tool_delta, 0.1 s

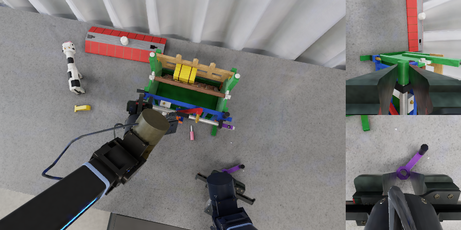R 167 743 -33, 22 87 44, 90 0 -44, 26. L -89 603 157, -7 69 72, 19 -70 68, 17. Camera 768, 1 98 21, 100 -1 0

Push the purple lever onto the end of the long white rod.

R515496482505496506474 L500500500500500500483
